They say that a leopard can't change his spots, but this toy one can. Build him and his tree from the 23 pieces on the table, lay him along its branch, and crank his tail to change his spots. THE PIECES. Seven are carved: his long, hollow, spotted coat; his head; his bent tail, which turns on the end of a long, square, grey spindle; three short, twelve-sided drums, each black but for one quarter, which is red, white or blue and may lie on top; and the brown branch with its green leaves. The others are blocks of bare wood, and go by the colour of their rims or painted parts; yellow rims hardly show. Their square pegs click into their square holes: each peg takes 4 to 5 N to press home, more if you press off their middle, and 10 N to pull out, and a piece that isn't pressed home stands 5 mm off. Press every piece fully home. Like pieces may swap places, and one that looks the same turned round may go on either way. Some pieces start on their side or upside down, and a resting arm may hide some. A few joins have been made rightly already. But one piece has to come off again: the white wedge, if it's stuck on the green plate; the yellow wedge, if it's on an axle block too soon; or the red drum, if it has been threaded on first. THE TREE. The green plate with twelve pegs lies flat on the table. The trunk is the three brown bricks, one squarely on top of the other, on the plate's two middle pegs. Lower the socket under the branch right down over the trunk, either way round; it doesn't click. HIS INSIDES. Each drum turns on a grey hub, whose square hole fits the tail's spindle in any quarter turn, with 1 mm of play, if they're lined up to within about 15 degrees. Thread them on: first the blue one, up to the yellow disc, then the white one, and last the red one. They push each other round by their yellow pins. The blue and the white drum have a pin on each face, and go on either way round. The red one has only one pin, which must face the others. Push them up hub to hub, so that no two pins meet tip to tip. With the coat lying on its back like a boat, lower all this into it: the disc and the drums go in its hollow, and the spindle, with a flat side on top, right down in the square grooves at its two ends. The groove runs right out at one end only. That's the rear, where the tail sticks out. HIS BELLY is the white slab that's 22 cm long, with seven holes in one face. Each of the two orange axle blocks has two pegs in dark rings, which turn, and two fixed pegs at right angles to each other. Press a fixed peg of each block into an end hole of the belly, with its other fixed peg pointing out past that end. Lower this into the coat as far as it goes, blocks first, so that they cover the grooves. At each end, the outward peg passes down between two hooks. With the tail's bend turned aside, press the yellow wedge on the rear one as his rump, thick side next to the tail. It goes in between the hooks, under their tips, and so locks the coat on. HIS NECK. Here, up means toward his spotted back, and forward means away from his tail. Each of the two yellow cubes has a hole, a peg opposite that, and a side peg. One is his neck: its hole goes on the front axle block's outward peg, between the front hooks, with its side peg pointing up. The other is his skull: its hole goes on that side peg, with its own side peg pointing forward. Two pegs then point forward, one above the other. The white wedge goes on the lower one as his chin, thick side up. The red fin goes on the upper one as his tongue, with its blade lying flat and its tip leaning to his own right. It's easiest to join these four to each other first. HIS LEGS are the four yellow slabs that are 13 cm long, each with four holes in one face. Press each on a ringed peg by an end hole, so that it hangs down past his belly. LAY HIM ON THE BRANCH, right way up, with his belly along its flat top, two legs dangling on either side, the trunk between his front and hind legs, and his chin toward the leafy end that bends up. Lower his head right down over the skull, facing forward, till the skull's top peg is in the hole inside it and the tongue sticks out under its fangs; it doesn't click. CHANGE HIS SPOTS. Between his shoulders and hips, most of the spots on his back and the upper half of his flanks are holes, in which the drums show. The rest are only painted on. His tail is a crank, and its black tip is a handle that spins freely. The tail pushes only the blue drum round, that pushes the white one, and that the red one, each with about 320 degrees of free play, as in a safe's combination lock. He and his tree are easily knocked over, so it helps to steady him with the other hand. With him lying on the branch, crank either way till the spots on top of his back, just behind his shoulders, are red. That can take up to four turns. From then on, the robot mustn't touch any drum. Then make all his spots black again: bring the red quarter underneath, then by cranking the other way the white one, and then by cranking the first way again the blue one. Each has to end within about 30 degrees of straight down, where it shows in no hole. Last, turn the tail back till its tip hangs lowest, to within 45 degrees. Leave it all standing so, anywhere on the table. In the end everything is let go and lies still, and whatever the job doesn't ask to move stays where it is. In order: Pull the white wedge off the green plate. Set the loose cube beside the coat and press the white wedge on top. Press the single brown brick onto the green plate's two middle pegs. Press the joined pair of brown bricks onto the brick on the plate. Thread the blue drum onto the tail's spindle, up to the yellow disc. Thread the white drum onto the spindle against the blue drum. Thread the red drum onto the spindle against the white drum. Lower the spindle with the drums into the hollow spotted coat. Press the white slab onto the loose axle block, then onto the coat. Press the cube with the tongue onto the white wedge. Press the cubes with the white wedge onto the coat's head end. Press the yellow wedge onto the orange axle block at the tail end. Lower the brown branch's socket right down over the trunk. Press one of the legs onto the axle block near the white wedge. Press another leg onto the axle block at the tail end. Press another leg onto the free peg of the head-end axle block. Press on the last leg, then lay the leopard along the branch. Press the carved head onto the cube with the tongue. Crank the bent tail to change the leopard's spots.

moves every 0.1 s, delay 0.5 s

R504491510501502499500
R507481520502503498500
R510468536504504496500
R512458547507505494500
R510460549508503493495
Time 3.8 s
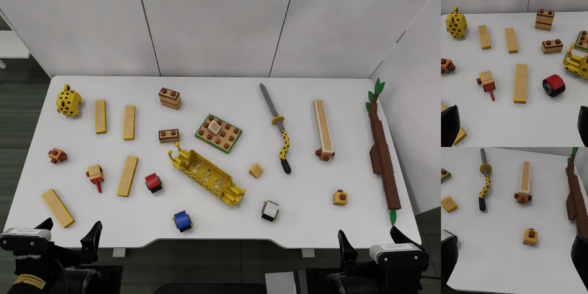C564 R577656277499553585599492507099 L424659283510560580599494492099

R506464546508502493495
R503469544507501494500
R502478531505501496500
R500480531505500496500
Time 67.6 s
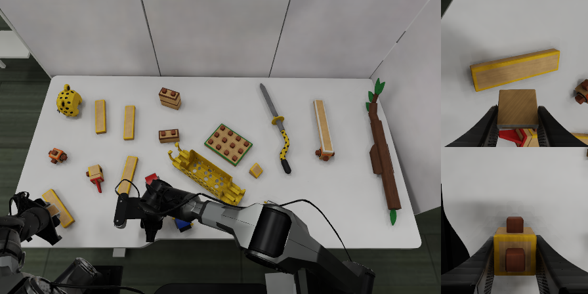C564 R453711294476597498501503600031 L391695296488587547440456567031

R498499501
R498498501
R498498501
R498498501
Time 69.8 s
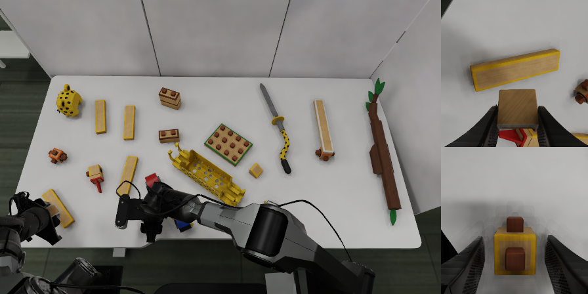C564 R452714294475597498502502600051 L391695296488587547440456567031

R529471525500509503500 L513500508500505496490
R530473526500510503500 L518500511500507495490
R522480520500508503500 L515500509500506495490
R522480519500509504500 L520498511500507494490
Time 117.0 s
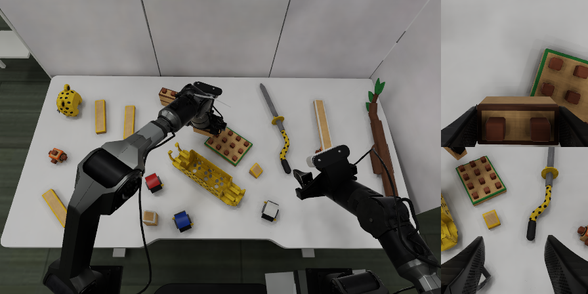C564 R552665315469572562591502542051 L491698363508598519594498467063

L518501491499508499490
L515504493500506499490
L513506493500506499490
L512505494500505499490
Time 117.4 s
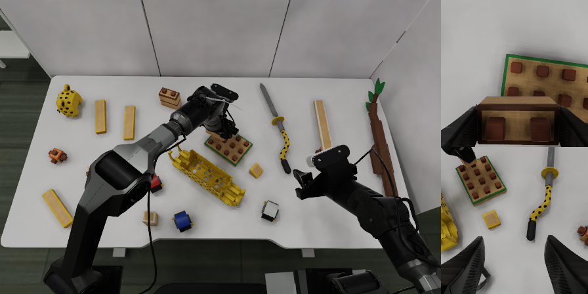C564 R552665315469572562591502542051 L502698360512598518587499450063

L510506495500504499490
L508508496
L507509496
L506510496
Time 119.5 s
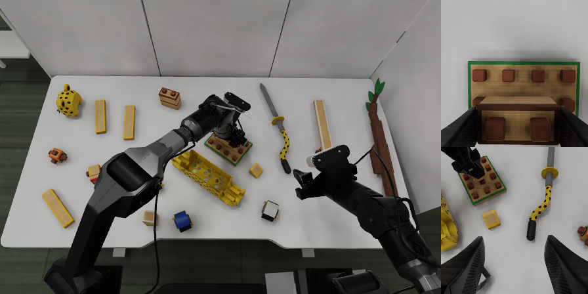C564 R552665315469572562591502542051 L509703356515598516580498441063

L502502501
L502501501
L502501501
L502501501
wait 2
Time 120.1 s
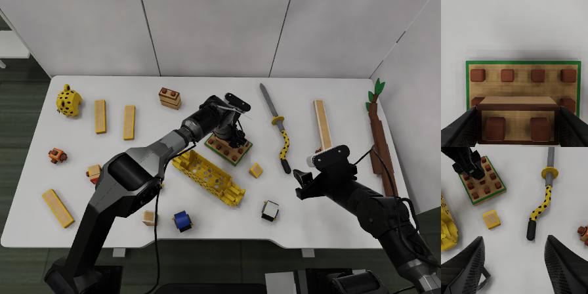C564 R552665315469572562591502542051 L509704356514598515580498440063

hold
hold
hold
hold
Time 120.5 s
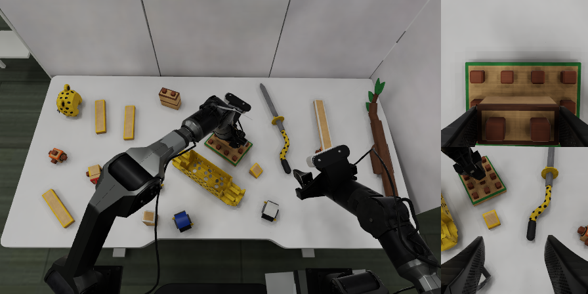C564 R552665315469572562591502542051 L509704356515598515580498440063

hold
hold
hold
hold
hold
hold
hold
L500501501
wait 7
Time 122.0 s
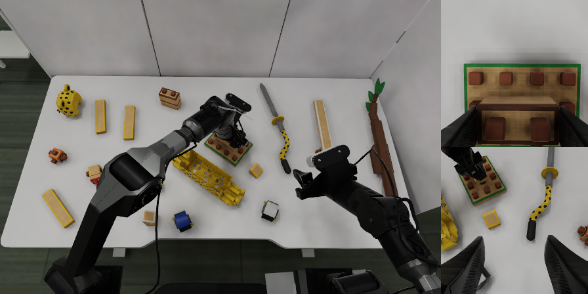C564 R552665315469572562591502542051 L510704356515598516580497440063

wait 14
L502501499
L503501498
L503501498
L503501498
L503500498
L503500498
L503500498
L503499498
L502500498
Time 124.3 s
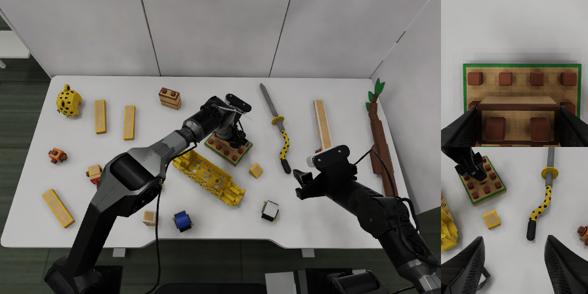C564 R552665315469572562591502542052 L510705356515598516580497440063

L502500498
L502500498
L502500498
L502500498
L502499498
L501500498
L501500498
L501500498
L501500498
L501500498
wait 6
L500500500
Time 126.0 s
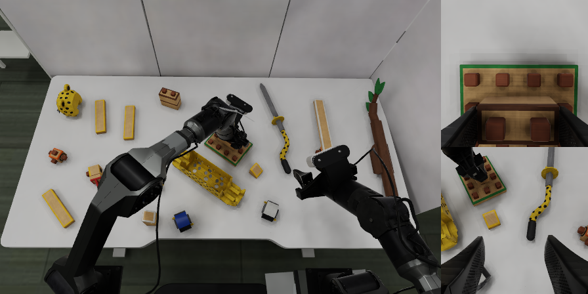C564 R552665315469572562591502542052 L510705356515598516580497440063

L500501500
hold
L500502500
hold
L500502500
L500502500
L500503500
L500503500
L500504500
L500504500
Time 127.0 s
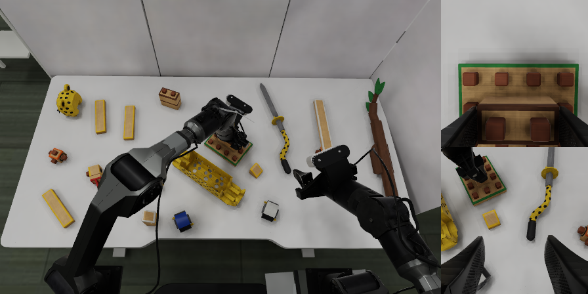C564 R552665315469572562591502542052 L510705356515598515580497440063

L500503500
L500503500
L500503500
L500503500
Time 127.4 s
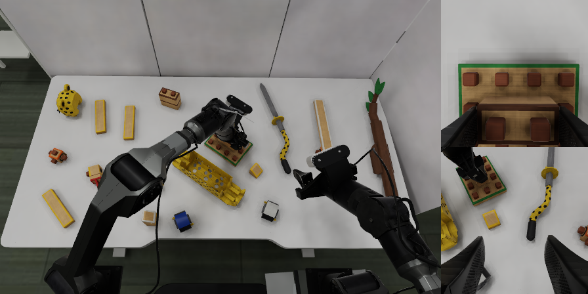C564 R552665315469572562591502542052 L510706356515598516580497440063

L500503500
L500503500
L500503500
L500502500
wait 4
L498509497498500502490
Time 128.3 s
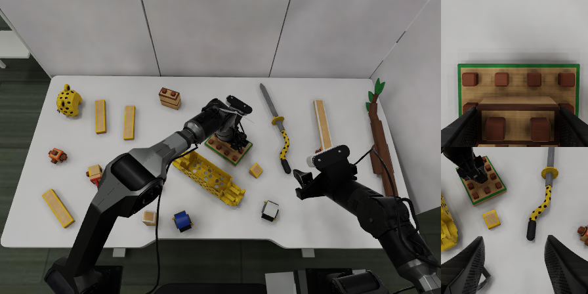C564 R552665315469572562591502542052 L510706356515598516580497440063

L496518494496500503490
L493526491495500504490
L491535487493500506490
L488544484491500508490
L485553481489500509490
L483558478488500510490
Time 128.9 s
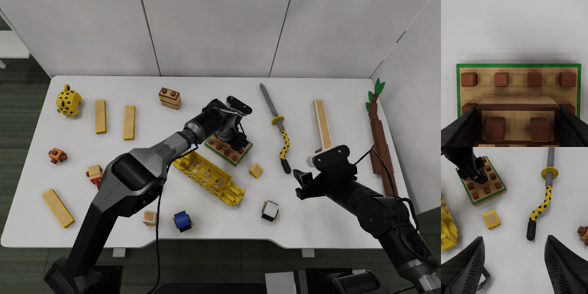C564 R552665315469572562591502542052 L510707356515598515580497440063

L481561476486500511490
L480564475486500512490
L479566474485500512490
L479566474485500512490
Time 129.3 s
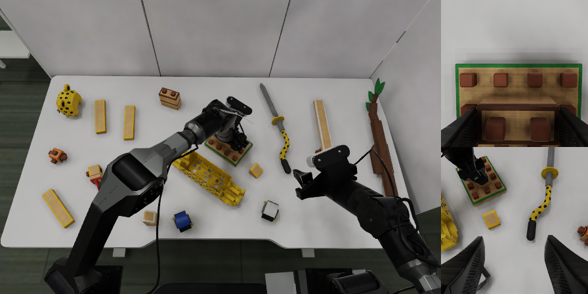C564 R552665315469572562591502542052 L510708356515598515580497440063

L480565474486500512490
L480564475486500511490
L480564475487500511490
L480564475487500511490
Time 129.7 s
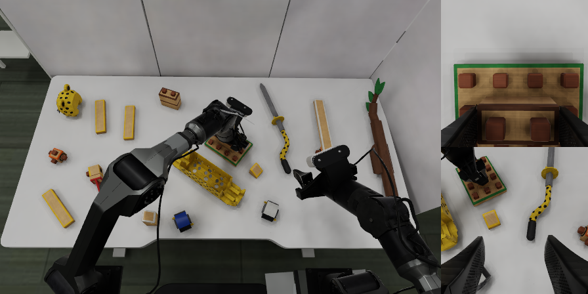C564 R552665315469572562591502542052 L510708356514598515580497440063

L480564475486500511490
L480564475487500511490
L480564475487500511490
L480564475486500511490
L480564475486500511490
L480564475487500511490
L480564475487500511490
L480564475487500511490
L500500500500500500490
hold
L497509496
L497510496
L497509496
L497509497
L497509497
L497509497
L497509497
L497509497
L497508497
L497508497
L497507497
L497507497
L497507497
L497508497
L497507497498500502520
L497507497498500502520
L497507497498500501517
L500500500
L500500500
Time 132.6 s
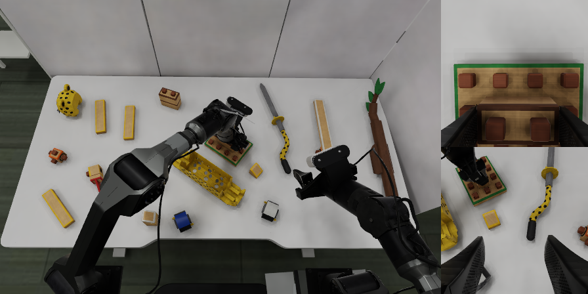C564 R552665315469572562591502542052 L510708356514598515580497440063

hold
hold
L497486497
L495472494
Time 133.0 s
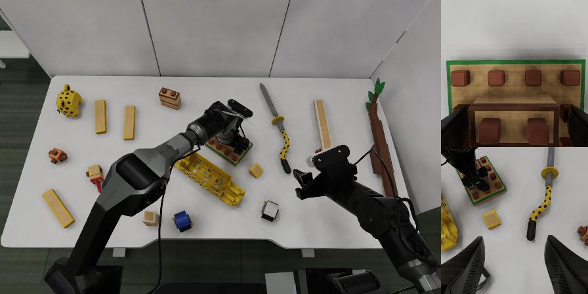C564 R552665315469572562591502542052 L510710355513598513580497440082

L486458504503498498500
L480443517506497494500
L473437535511495490500
L465439546514494489500
L465450544514494490500
L468459539513495492500
L471463534512495492500
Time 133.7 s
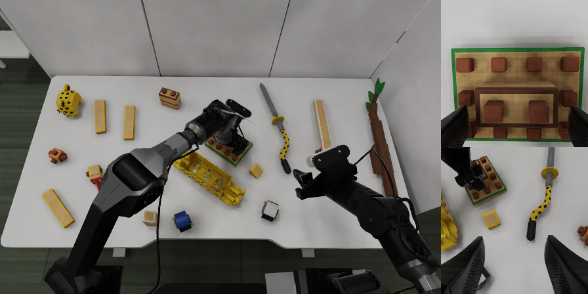C564 R552665315469572562591502542052 L508708353511599511580498440082

L482469523509497494500
L479474523509497495500
L474478525509496496500
L468480529510495496500
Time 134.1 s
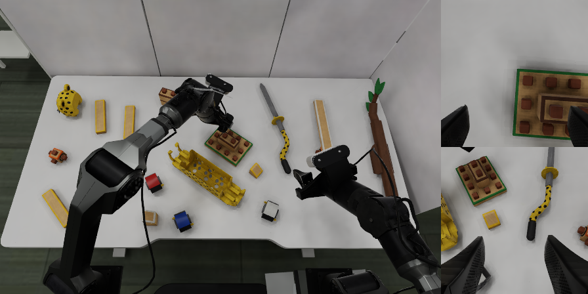C564 R552665315469572562591502542052 L497692367519596523585496447082

L474480524509496496500
L473486522508496497506
L471491521507496498506
L468495522506496498500
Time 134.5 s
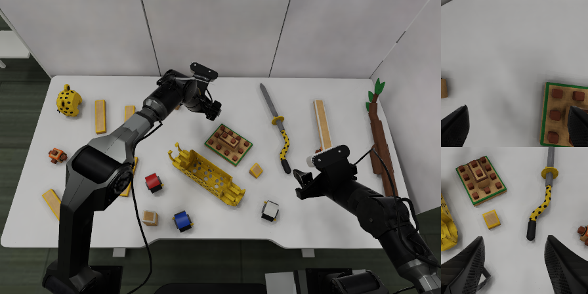C564 R552665315469572562591502542052 L490689374522593529587495450082

L475493518506497498500
L473497516505497498500
L473501515504497499500
L475502514504497499500
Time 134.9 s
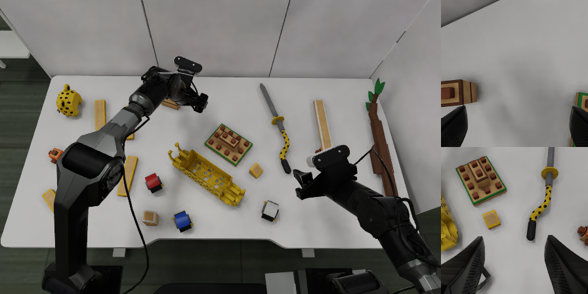C564 R552665315469572562591502542052 L481689381521592534589496455085

L478500513504497499500
L483496511504498499500
L486493510504498499500
L488492509504498499500
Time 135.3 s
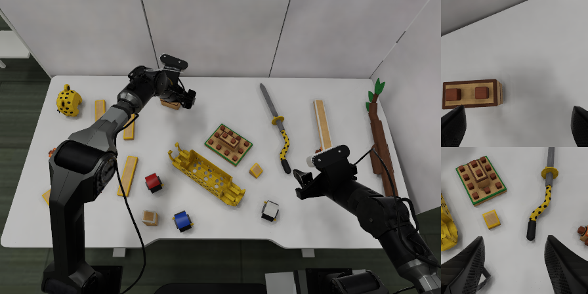C564 R552665315469572562591502542052 L470692386520591537591496459088

L490492508504499500500
L491492507504499500500
L491492507504499499500
L491492507504499499500
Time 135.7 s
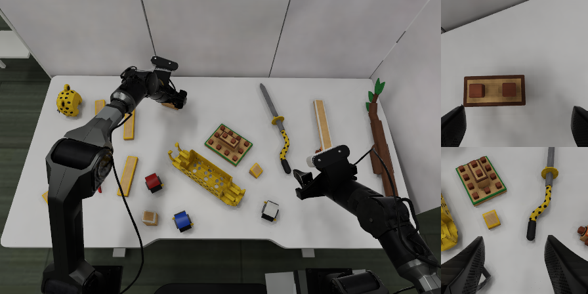C564 R552665315469572562591502542052 L463696389519591538593496462088

L491491507505499500500
L493490507504499500500
L496489506504499499500
L497487506504500499500
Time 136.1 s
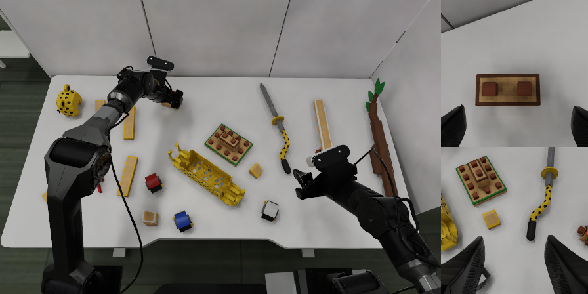C564 R552665315469572562591502542052 L461698390518591538593496464088

L498486506505500500500
L498486506505500500500
L498486505504500499500
L498486505504500499500
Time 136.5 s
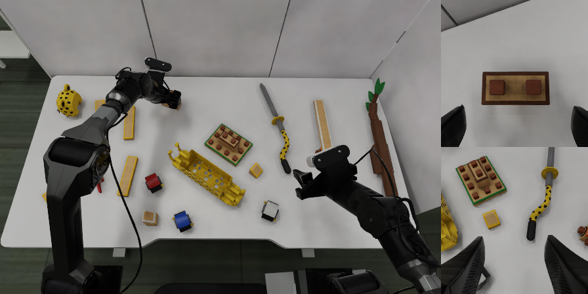C564 R552665315469572562591502542052 L459699390518591538593496465088

L498486505504500500500
L499486505504500500500
L498486505504500499500
L498486505504500500500
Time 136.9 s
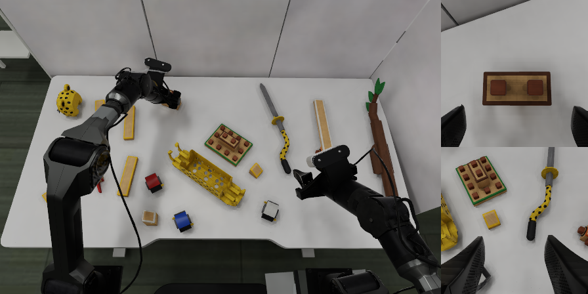C564 R552665315469572562591502542052 L459699391518591538593497465088

L498485505504500500500
L498486505504500499500
L498486505504500500500
L498486505504500500500
L498486505504500499500
L498486505504500500500
L498486505504500500500
L498486505504500499500
L498486505504500500500
L499486505504500500500
L498486505504500499500
L498486505504500500500
L498486505504500500500
L499486505504500499500
L498486505504500500500
L500494510504500500500
L502501515504500499500
L502499515505500499500
L502498516505500499500
L502495517506499499500
L502494517506499499500
L501491515506500499500
L501489514505500499500
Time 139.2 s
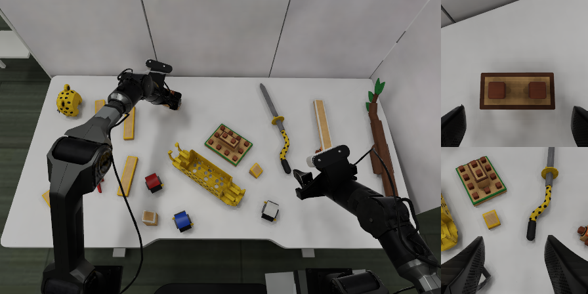C564 R552665315469572562591502542052 L459703391518591537593496465088

L501488514506500499500
L501488513505500499500
L501489513505500499500
L501489513505500499500
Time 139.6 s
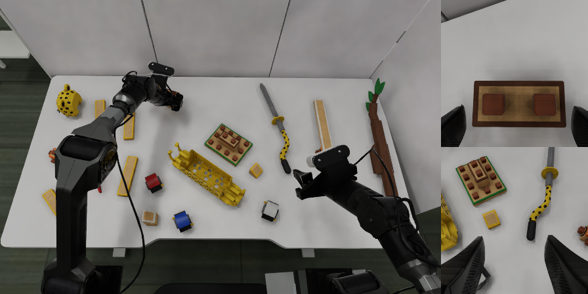C564 R552665315469572562591502542052 L459708394518591537594496465088

L501488512505500499500
L501486510505500499500
L501483509505500499500
L500482509505500499500
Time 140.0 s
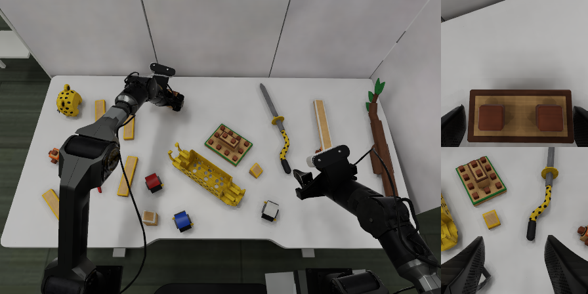C564 R552665315469572562591502542052 L460710395518591538594496465088

L500481509505500499500
L500482508505500499500
L500482508505500499500
L500482508505500499500
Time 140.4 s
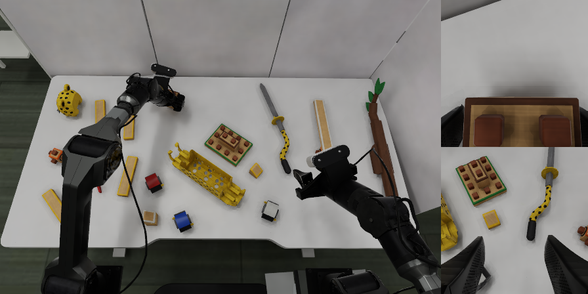C564 R552665315469572562591502542052 L460712396518591538594496465088

L500482508505500499500
L500482508505500499500
L500482508505500499500
L500483507504500500500
L500485506504500500500
L500489504
L500494502
L499496502
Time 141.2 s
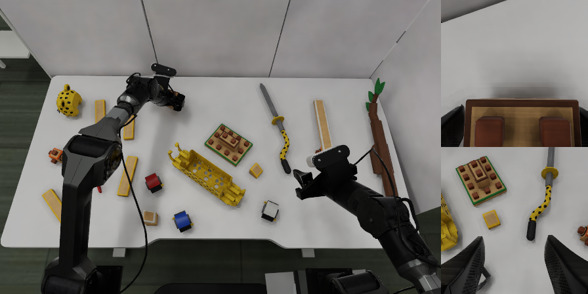C564 R552665315469572562591502542052 L460712397518591538594496465088

L499496501
L499496501
L499496501
L499496501
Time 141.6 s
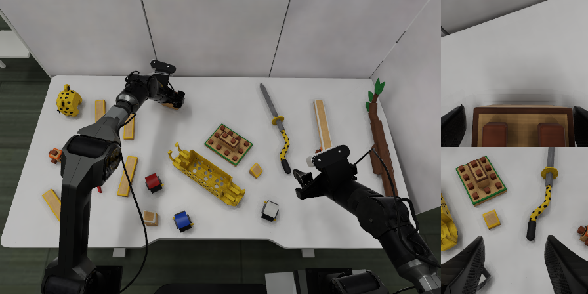C564 R552665315469572562591502542052 L461709398518589541594497465088

L499496501
L499496501
L499496501
L499496501
L500497501
L500498501
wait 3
L502499501
L502499501
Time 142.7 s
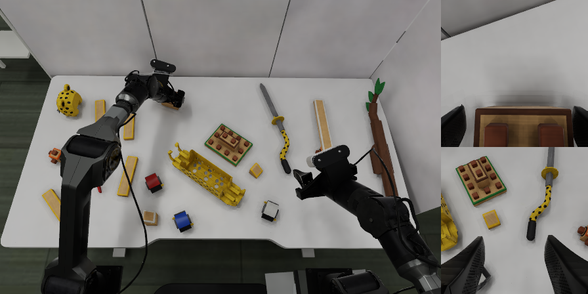C564 R552665315469572562591502542052 L461708399518589541594497465088

L503499501
L503501499
L503502499
L503503498499500500460
L503503498499500500460
L503502498499500500460
L503502498499500500460
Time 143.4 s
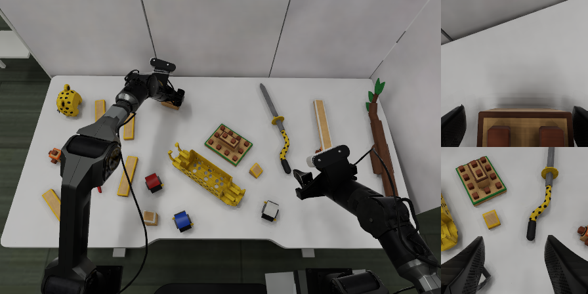C564 R552665315469572562591502542052 L460707399518589542594498465088

L502503498499500500460
L503503498499500500460
L502503498
L502503498
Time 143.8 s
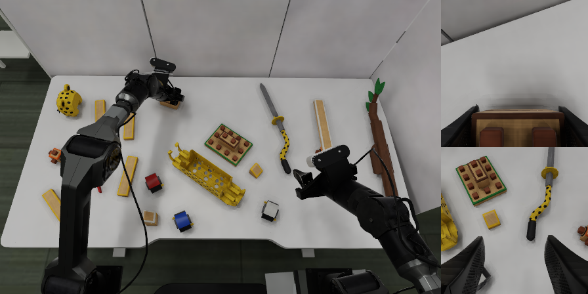C564 R552665315469572562591502542052 L461707399518589542594498465063

L502503498
L503503498
L503503498
L502503498
L502503498
L502503498
L503503498
L502503498
L502502498
L502503498
L502502498
L502502498
L502503498
L502503498
L502502498
L502502498
L502503498
L502503498
L502502498
L503502498
L503502498
L502502498
L502502498
L501489499
L500476498
L513467492500502500490
L527459487501503500490
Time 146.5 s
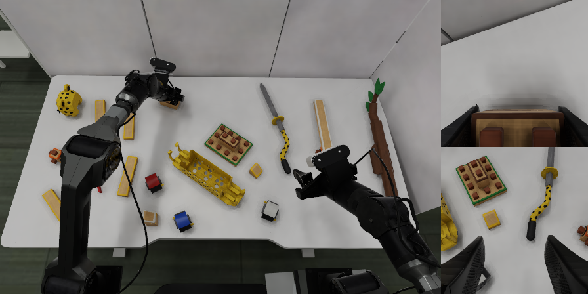C564 R552665315469572562591502542052 L461707399518589543594498465063

L537465483501504499490
L541476479500505499490
L540484478499505500490
L537490475499505500490
L536493473498505500490
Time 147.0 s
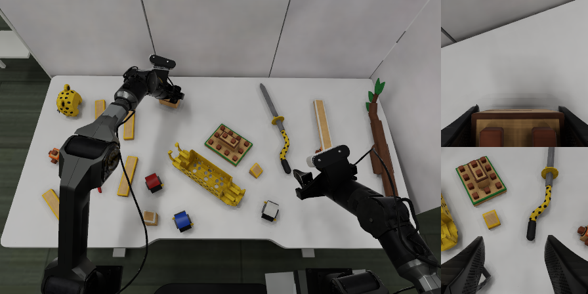C564 R552665315469572562591502542052 L462702398518589541593498464063

L535493473499505500490
L535491473500505500490
L534490472500505500490
L534490473500505499490
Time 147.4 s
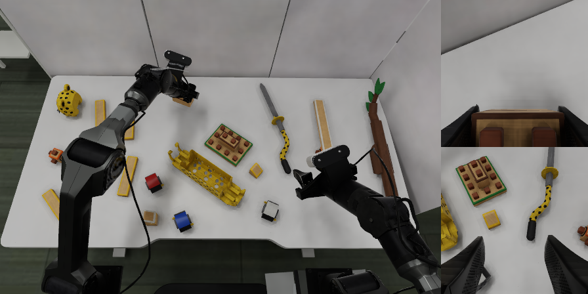C564 R552665315469572562591502542052 L475693392521588542591498459063

L533490472500505499490
L532491471500505499490
L532491470501505499490
L531491469501505499490
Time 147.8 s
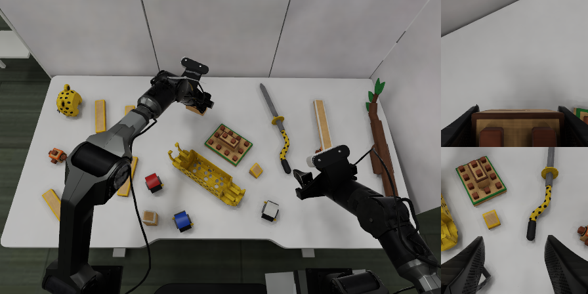C564 R552665315469572562591502542052 L487691383523589539588498453063

L528491471501505499490
L523493474501504499490
L518494480501503500490
L513499484500503500490
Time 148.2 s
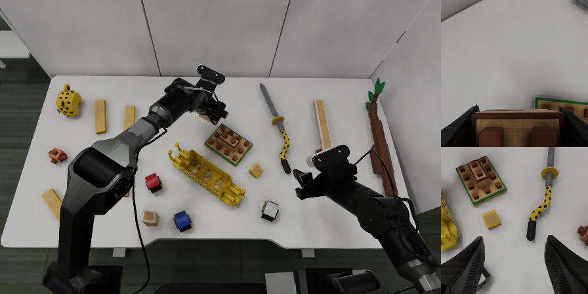C564 R552665315469572562591502542052 L498689373526589537585497448063

L510502487
L508505489
L507504491500501499490
L505502494
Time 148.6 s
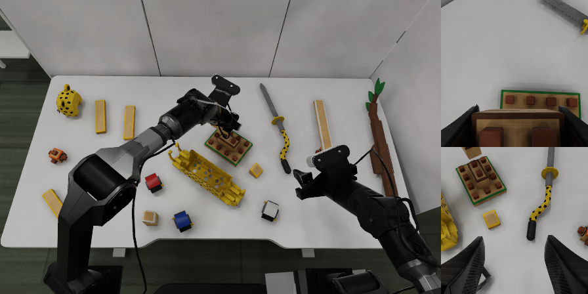C564 R552665315469572562591502542052 L506686364528589536582497443063

L503503497
L502504499
L502506500
L501507500
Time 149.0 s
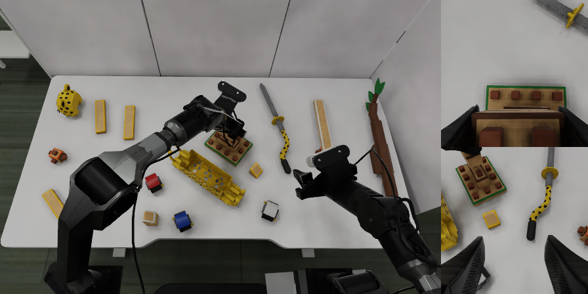C564 R552665315469572562591502542052 L510687359528589535581497441063

L501506499
L500506499
L500505499
L501504499
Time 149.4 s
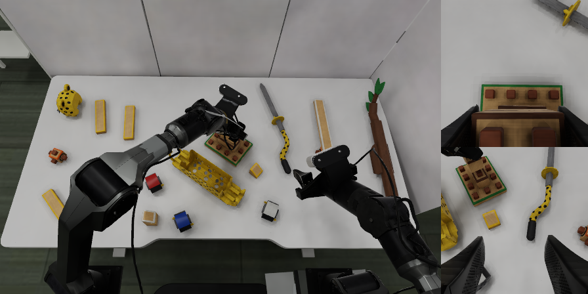C564 R552665315469572562591502542052 L511689358529589535580497441063

L501504499
L500504499
L500504499
L501504499
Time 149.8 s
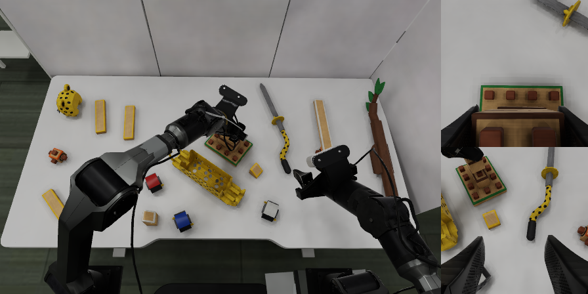C564 R552665315469572562591502542052 L511689358530589535580497441063

L501503499
L501503499
L501504499
L500504499
L500503499
L501503499
L501503499
L501503499
L501503499
L501503499
L500503499
L500503500
L500502500
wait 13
L501502499
L503502499
L503503499
L502503499
L501502500
L500502500
hold
hold
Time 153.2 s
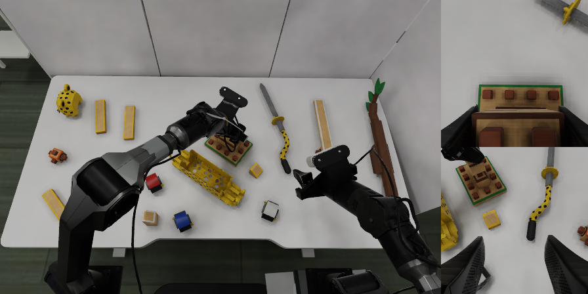C564 R552665315469572562591502542052 L511691358529589535580497441063

hold
hold
hold
hold
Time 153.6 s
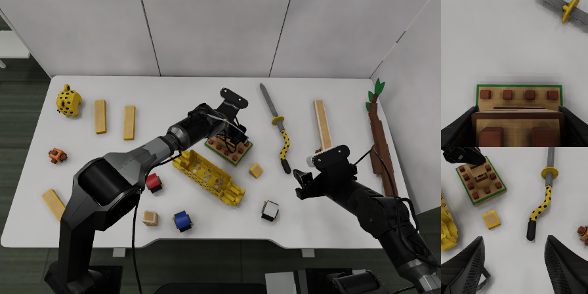C564 R552665315469572562591502542052 L511692358529589535580497441063

hold
hold
hold
hold
hold
hold
hold
hold
hold
hold
hold
hold
hold
L501500500
L501501500
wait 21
L500500501
hold
hold
hold
hold
hold
hold
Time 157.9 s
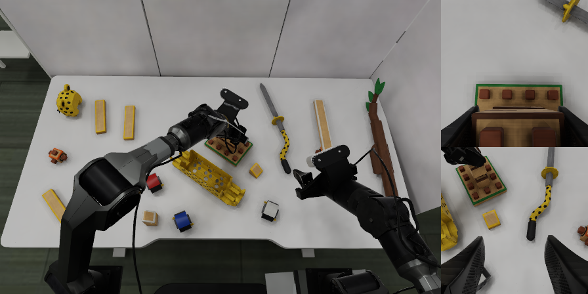C564 R552665315469572562591502542052 L512692358529589535580497441063

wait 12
L500501500
L500502500
L500502500
L500503500
L500503500
L499503500
L499503500
L499504500
L499505500
L499505499
L499506499
L499506499
L499506499
